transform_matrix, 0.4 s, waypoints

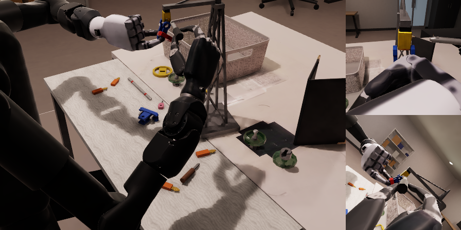R 433 -90 348, 1 98 18, 69 -14 71, 16, tips 6 97 169, 8 138 178, -12 101 122, -23 102 121, -37 101 123. L 437 13 302, 95 -24 -23, -23 -97 3, 31, tips 29 107 163, 31 162 168, 30 111 106, 50 114 101, 65 118 97. Camera 47 -779 683, 39 72 -58, 88 -48 -1
right matrix: -0.724 0.690 0.013 0.433 -0.115 -0.138 0.984 -0.090 0.681 0.710 0.179 0.348; gripper: 0.016; thumb: 0.006 0.097 0.169; index: 0.008 0.138 0.178; middle: -0.012 0.101 0.122; ring: -0.023 0.102 0.121; little: -0.037 0.101 0.123
left matrix: 0.227 -0.235 0.945 0.437 -0.025 -0.972 -0.236 0.013 0.974 0.030 -0.227 0.302; gripper: 0.031; thumb: 0.029 0.107 0.163; index: 0.031 0.162 0.168; middle: 0.030 0.111 0.106; ring: 0.050 0.114 0.101; little: 0.065 0.118 0.097

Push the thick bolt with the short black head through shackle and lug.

right matrix: -0.723 0.690 0.012 0.434 -0.116 -0.139 0.984 -0.091 0.681 0.710 0.180 0.348; gripper: 0.000
left matrix: 0.221 -0.236 0.946 0.440 -0.025 -0.971 -0.237 0.011 0.975 0.029 -0.221 0.313; gripper: 0.015
